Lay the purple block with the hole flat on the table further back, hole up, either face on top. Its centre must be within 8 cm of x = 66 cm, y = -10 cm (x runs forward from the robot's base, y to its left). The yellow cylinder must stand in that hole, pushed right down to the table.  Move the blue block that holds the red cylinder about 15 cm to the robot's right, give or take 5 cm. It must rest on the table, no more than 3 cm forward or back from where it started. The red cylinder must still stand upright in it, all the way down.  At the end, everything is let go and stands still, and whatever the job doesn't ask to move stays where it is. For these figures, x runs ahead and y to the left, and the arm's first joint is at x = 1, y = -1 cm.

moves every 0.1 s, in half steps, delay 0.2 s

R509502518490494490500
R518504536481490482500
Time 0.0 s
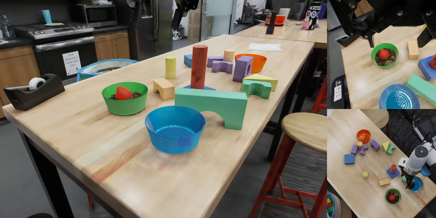C529 R495513355473596510414480453088e607423281

R525510553472484473500
R524516569469480470500
R523524575467478468500
R521532575467476466500
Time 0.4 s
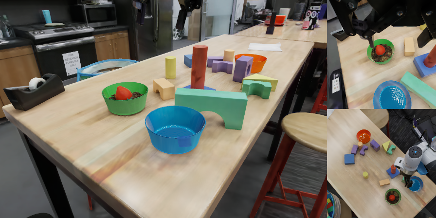C529 R499514358480598501414483452088e603423286

R523538575470476462500
R523540575470474462500
R525542576472474463500
R527544576472474463500
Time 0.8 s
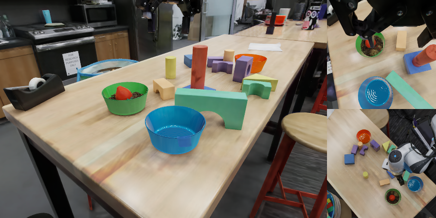C529 R504519367497599484417489446088e592424299

R529552574474474463500
R528554570476476465500
R522546559481480472500
R517542544485484479500
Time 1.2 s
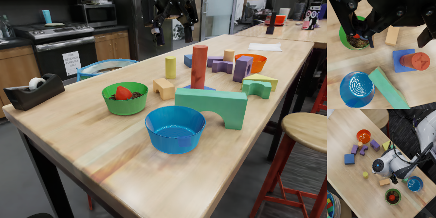C529 R509527376517594472422495437088e581431314

R514534533491488484500
R516526523494490489500
R517520519495492491500
R518514515497494493500
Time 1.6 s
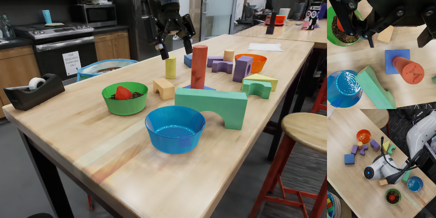C529 R511536381528590467426498433088e573438323

R516510515497494493500
R516508515497494493500
R516510515497494493500
R516510513497494493500
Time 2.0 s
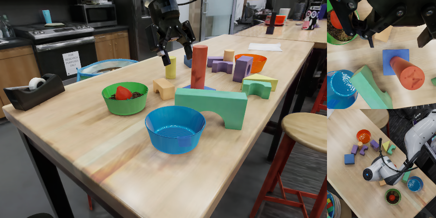C529 R512539382531589466427499432088e571439325

R514508513497496495500
R512502512499496496500
R510498512
R510494512
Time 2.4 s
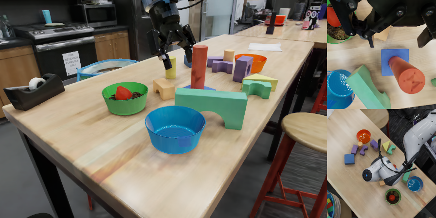C529 R513542382532588465428499431088e571441326

R508494512
R508494510
R508494510
R509494508
R505496505
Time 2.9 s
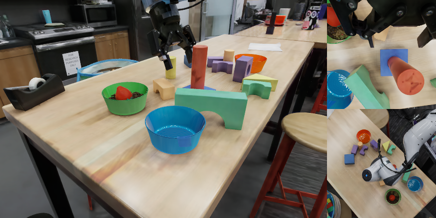C529 R513542383533588466428500431088e570441327

R504498503
hold
hold
hold
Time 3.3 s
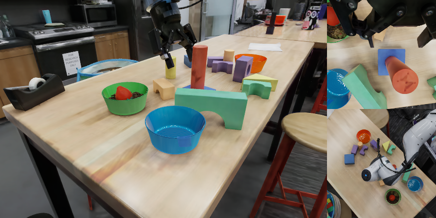C529 R514541384534588466429500430088e570441327

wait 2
R508522491
R515544482
R515542484
R518552481
R520550481
R520550481
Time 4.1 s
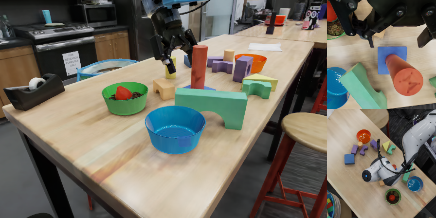C529 R516545382535587465429500430088e570442327

R517536485
R515532486
R514526488
R514526488
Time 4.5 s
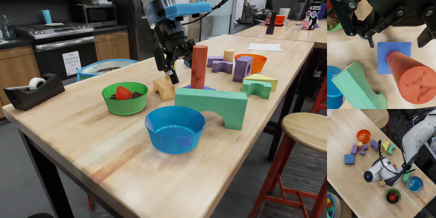C529 R517551380535586464429500430088e570442327

R514524488
R514522488
R512520488
R512520488
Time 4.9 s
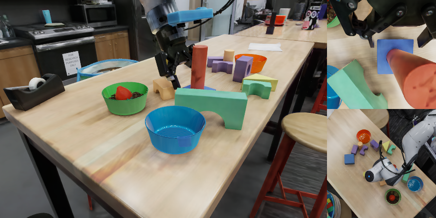C529 R519555379536586464429500430088e570442327

R512516490
R510510492
R509506494
R507504495
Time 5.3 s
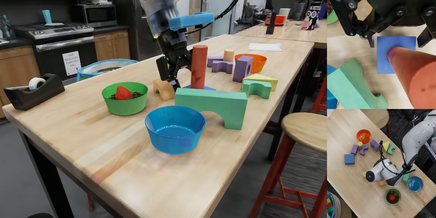C529 R519557378536586464429500429088e570442327

R507502495
R507502495
R507500493
R507496493
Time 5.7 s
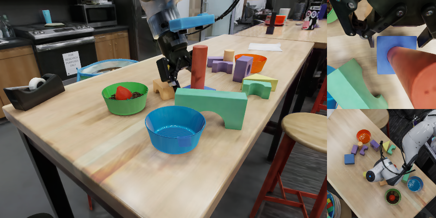C529 R519558378535587465429500430088e570441327

R505494495
R503494496
hold
hold
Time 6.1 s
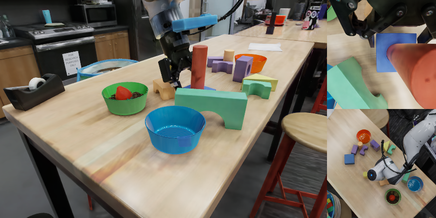C529 R521558378534588466429500430088e571440326

R498504502
R498504502
R496504501
R496504501
R496504501
R496504501
R496504501
R496504501498500500460
R496504501498500500460
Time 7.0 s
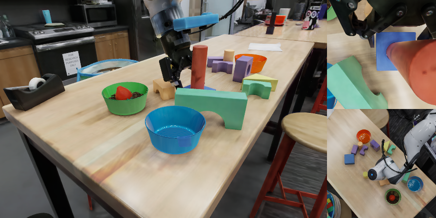C529 R521557377534588466429500430088e572439326

R496502501500500500460
R495500503500500500460
R495500503500500500460
R495500503500500500460
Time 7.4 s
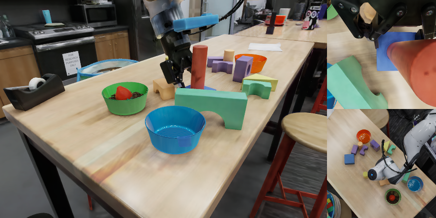C529 R521558377534588466429500430070e572440326

R498500502500500500460
hold
hold
hold
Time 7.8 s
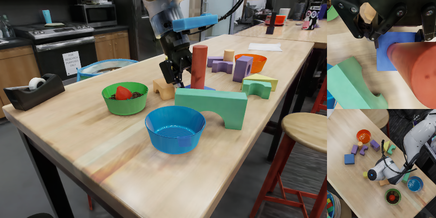C529 R520558378534588466429500430070e571440326

hold
R510490512500498500490
R522482522
R536482537500494500490
R549484545498492500490
R560488553498490500490
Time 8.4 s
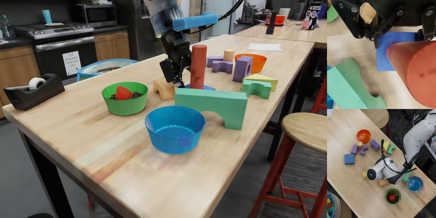C529 R521558379534588466429500430070e571440326

R565490558496490497490
R565492558496490497490
R558492553496490497490
R544494538496490497490
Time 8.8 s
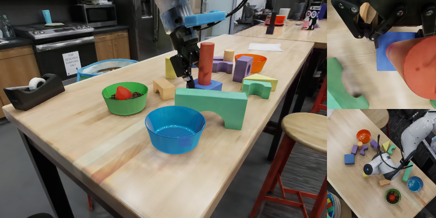C529 R529557388534588468431500428070e574440328

R535494531496492497490
R530494524496492497490
R529492521496492497490
R529492521498492498490
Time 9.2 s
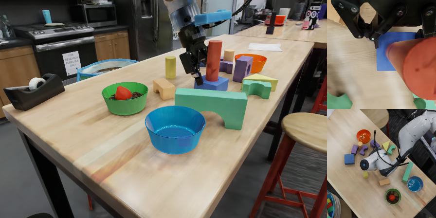C529 R535557395535588469433500426070e575441330

R525492517498494498490
R522496514498494498490
R520500512
R520502512496494499490
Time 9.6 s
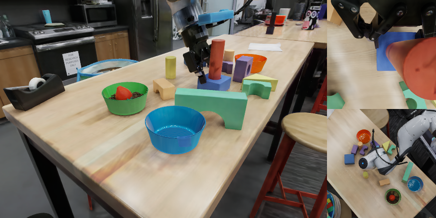C529 R537557397536588469434501425070e575441331

R520504514
R518502513
R515500509
R511496506
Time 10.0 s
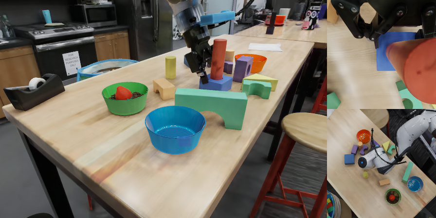C529 R539558399536588469435500424070e575442332

R508496503
R508496503
R508496503
R508496501
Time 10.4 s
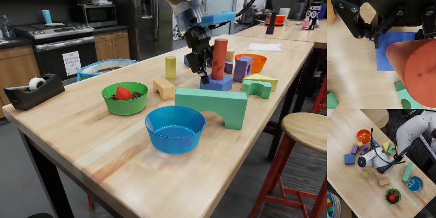C529 R539558399536588469435500424070e575442333

R506496501
R502496498
R501496496
R499498496
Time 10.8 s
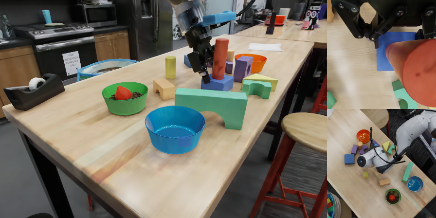C529 R540558400536588469436499423070e575442333

hold
hold
hold
hold
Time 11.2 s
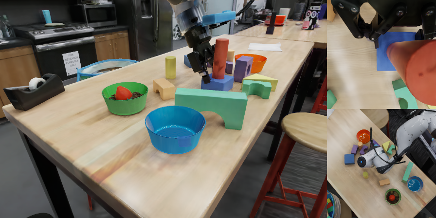C529 R540557400537588469436499423070e575442333

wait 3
R500498500500502500518
R500498500500502500518
R500498500502500500518
R500500500502500500511
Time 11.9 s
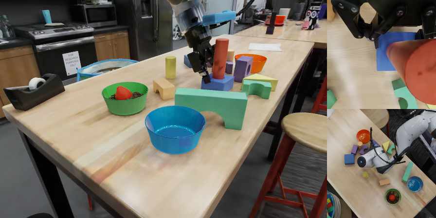C529 R540557400537588469436499423070e575442333

hold
hold
hold
hold
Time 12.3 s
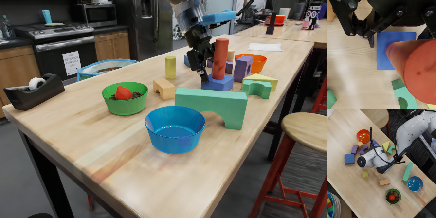C529 R541557400537588469436500423088e575442332

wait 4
R486482508
R474466518
R462440540498502498500
R457418557497502495500
R484424568490500490500
R513444573484498485500
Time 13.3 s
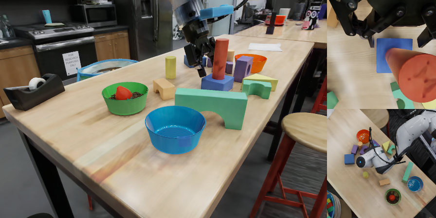C529 R538552403537588471437501423088e574443333

R539464576481494480500
R535488563482494485500
R546496559480494486500
R557496555478494484500
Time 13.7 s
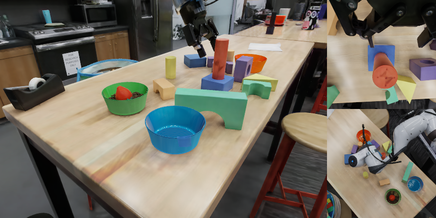C529 R540540411543584468437503422088e572447337

R566492554478494484500
R554494548480494486500
R548504539482494489500
R541510530483494491500
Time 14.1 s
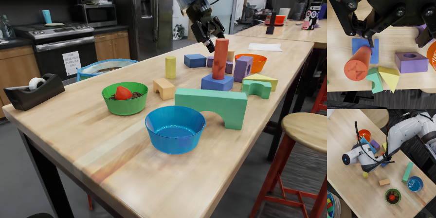C529 R549538418551578464439503421088e570454343

R536514525485496491500
R533514520487496494500
R527512517487496496500
R524512514489496496500
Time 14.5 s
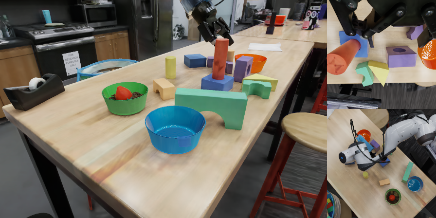C529 R556538422556573461440503420088e570460347

R522510512489496496500
R521510510488496498500
R521510510488498498500
R521510510488498498500
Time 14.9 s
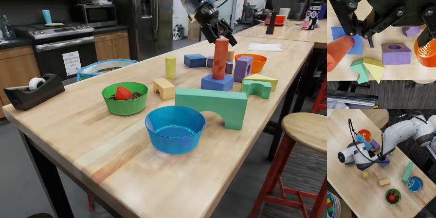C529 R559538423558571460441503420088e570462348

R517510509490498498500
R511510508490498500500
R505508505492498501500
R504508503492498501500
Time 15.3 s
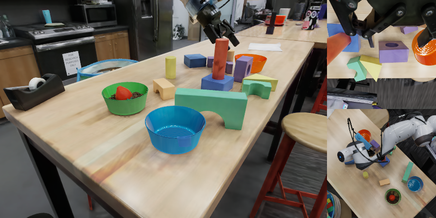C529 R562539424560569459441503419088e570463349

R504506503492498501500
R504508503492498501500
R503508505494498501500
R503506505
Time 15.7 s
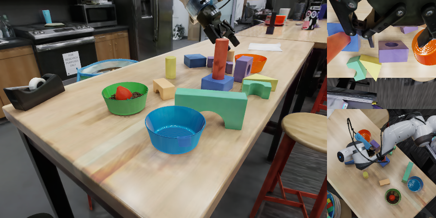C529 R562539424560569459441502419088e570464350

R502504502
hold
hold
R498496498
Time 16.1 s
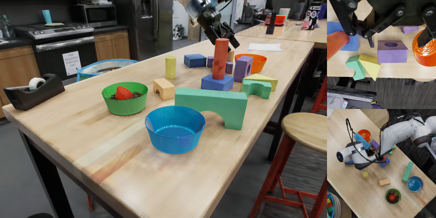C529 R562540425560568458442500419088e569466351

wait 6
R512516488
R524530480500496500500
R531540475
R528532479
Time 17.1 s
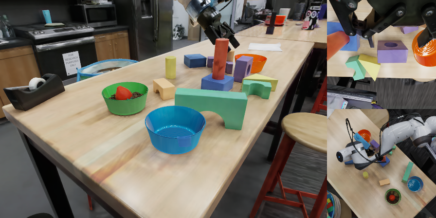C529 R563541425560568457442500418088e569466351

R528526479
R528520481
R526518482
R523516484
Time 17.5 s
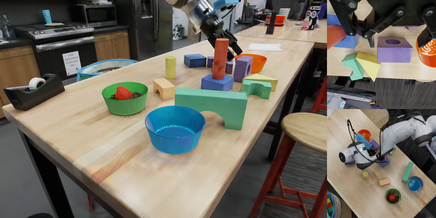C529 R566546422561567457444499417088e570464350

R521514485
R521514485
R519514485
R519514487506502501500
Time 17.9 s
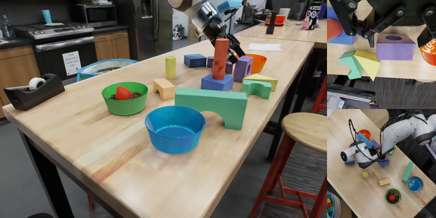C529 R568548421561567457444498417088e571461349

R516512489506502501500
R512508492506502501500
R509504495506502501500
R507502497508502501500
